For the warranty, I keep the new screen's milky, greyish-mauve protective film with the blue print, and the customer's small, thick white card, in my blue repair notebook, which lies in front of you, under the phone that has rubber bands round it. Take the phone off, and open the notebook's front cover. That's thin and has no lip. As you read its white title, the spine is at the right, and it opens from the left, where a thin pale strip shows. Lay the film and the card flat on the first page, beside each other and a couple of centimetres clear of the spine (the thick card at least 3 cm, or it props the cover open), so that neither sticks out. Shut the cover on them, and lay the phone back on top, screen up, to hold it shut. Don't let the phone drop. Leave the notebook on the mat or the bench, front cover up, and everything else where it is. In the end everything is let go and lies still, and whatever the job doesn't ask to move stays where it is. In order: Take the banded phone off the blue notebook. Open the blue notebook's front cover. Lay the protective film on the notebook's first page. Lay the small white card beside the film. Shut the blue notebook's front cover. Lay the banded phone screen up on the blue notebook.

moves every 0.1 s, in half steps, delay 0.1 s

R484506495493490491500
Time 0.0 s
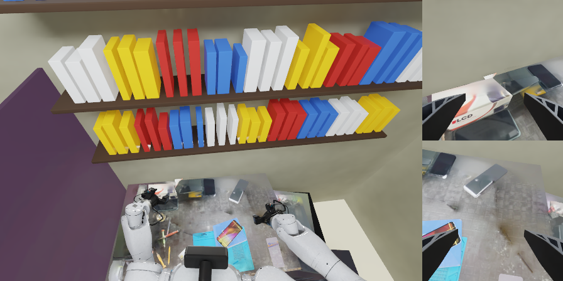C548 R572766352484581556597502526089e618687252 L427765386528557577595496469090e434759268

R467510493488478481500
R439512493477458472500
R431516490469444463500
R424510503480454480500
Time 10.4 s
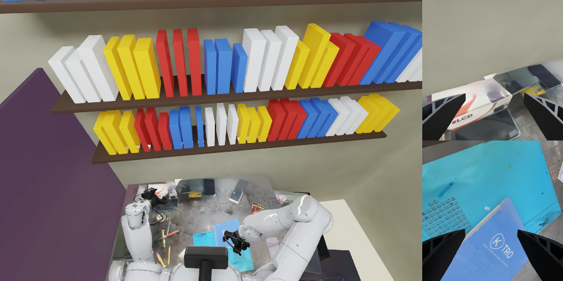C548 R527797323465593495412469536071e589669315 L427765386528557577595496469090e434759268

R497544506500496498500
R495548507
R496538504
R498524502
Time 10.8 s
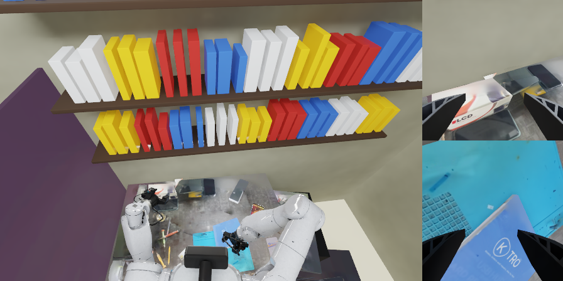C548 R526805324466594495411469534071e586675319 L427765386528557577595496469090e434759268

R499510506
R497504510
R495500512
R493500513
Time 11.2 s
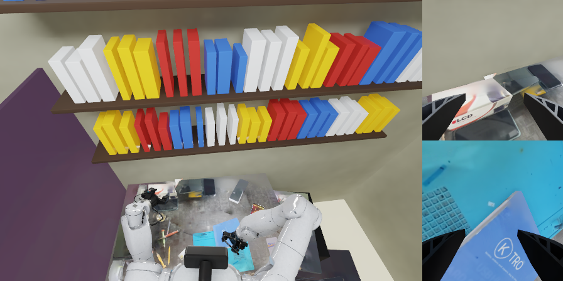C548 R526808325466594495411469534071e585677320 L427765386528557577595496469090e434759268

R495496512
R497492510
R497484508
R495480509
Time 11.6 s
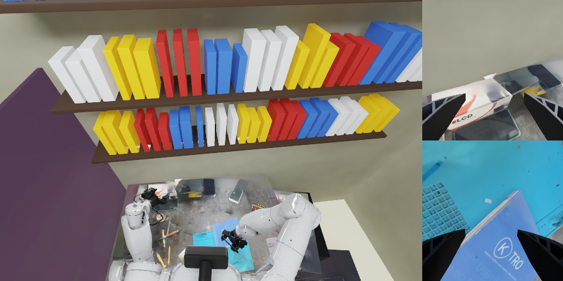C548 R525807327466594494411470534071e584676321 L427765386528557577595496469090e434759268

R495472509
R495466510
R495456514
R494450519
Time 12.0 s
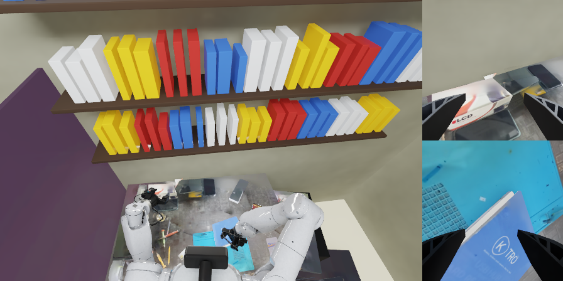C548 R524801328466594494411470534071e585672319 L427765386528557577595496469090e434759268

R490444525
R489440529
R485440537
R485442539
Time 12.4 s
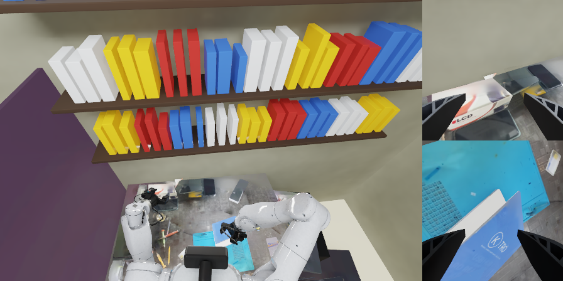C548 R523790332466594494411470534071e585665316 L427765386528557577595496469090e434759268

R484452548
R483462552
R482474564507500489484
R483482574510500479484
